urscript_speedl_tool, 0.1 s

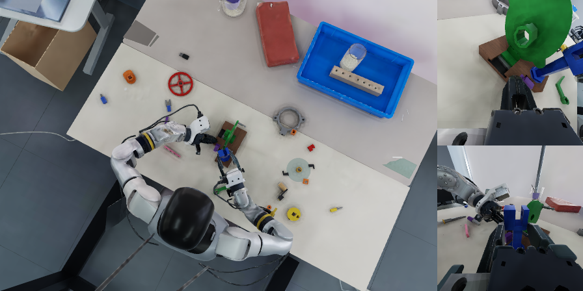R 18 1380 210, -36 1 93, 93 0 36, 35. L -13 1433 273, 83 55 -6, 20 -40 -89, 0. Camera 1468, 0 98 17, 100 0 0

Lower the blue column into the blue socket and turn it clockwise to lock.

speedl(in_tool([0.002, -0.005, 0.004, -0.58, 0.04, 0.00]), a=5) # right
rq_move(255) # right
speedl(in_tool([0.000, 0.000, 0.000, 0.00, 0.00, 0.00]), a=5) # left
rq_move(255) # left
